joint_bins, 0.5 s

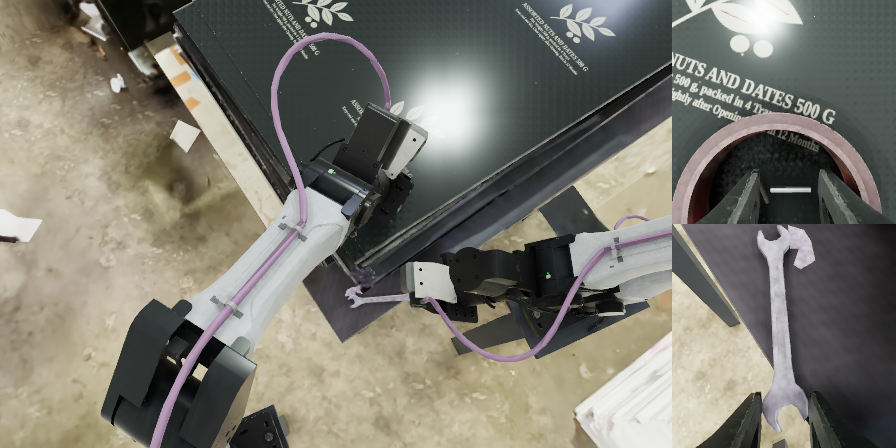R joints 67 72 10 12 0 0, 102 -72 14, 25 58 -77, 92 -39 1, 23. L joints -54 107 80 -31 3 4, 269 -76 128, 27 -46 -85, -86 -51 0, 30. Camera 25 106 814, 29 -12 -95, -39 -92 0

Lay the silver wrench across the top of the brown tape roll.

133 99 141 88 128 117 51 137 115 147 92 135 129 83
